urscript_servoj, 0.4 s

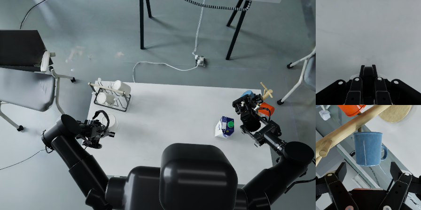R joints 62 -47 3 78 -113 30 -28, 533 -418 175, 76 -28 -58, -25 70 -67, 81. L joints -93 44 61 -89 -130 12 -6, 331 372 46, 21 -1 -98, 19 98 3, 15. Camera -9 49 1222, 42 3 -91, 5 -100 -1
servoj([1.0882, -0.8221, 0.0558, 1.3551, -1.9772, 0.5284, -0.4865]) # right
rq_move(18) # right
servoj([-1.6292, 0.7753, 1.0579, -1.5594, -2.2734, 0.2019, -0.1115]) # left
rq_move(210) # left

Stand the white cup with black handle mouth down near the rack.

servoj([1.0901, -0.6808, 0.0203, 1.0680, -2.0396, 0.4372, -0.3534]) # right
rq_move(22) # right
servoj([-1.5356, 0.7394, 1.0067, -1.5213, -2.2664, 0.1599, -0.1428]) # left
rq_move(255) # left
